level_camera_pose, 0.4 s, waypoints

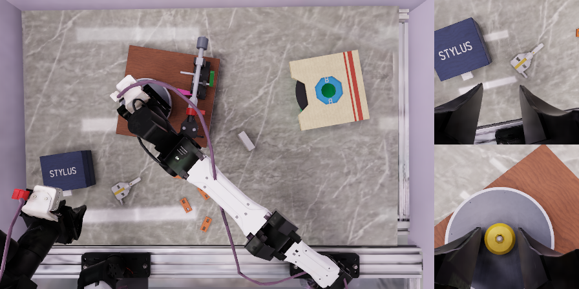R -205 767 113, -56 51 66, 76 0 65, 46. L -342 663 -145, 13 77 62, 98 -1 -20, 46. Camera 856, -1 100 0, 100 1 0
R449692278444551566576500565046 L414666214513577562598499480046

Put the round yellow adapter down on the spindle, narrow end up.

R451683276444549567576500564046 L415666214513577562598499480045
